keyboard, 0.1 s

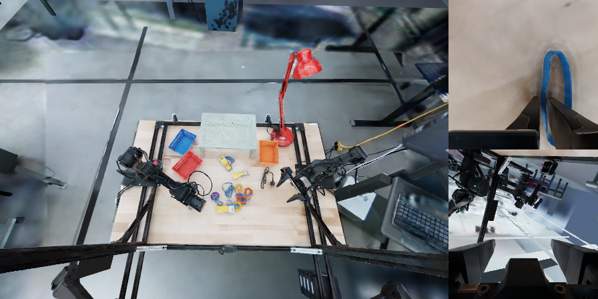R 278 845 176, -82 2 -58, 55 32 -77, 79. L -182 1030 167, 0 100 1, 92 1 -40, 6. Camera 1043, 0 90 43, 100 0 0

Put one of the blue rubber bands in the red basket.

L> a1 x6
